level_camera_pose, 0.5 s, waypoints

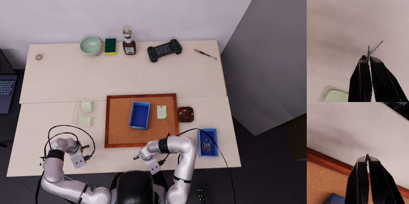R -23 1068 114, 0 100 0, -85 0 -53, 4. L -354 1067 140, 0 100 -2, -90 -1 -44, 3. Camera 1130, 1 94 35, 100 -1 0
R494767278500600500415500447004 L412767285500600498410499456003

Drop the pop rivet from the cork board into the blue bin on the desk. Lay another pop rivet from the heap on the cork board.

R536762287500600500400500500000 L455768279500600499409499458000
